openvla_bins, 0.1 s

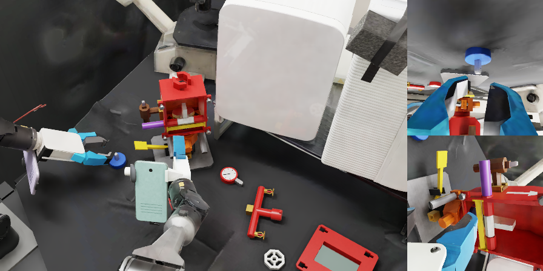R -67 46 1231, -19 -41 89, 2 -91 -41, 75. L -260 42 1313, 69 17 70, -42 -70 58, 31. Camera 1119, 0 -63 -78

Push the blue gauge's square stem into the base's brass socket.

121 135 129 124 116 133 144 128 127 128 128 127 129 59
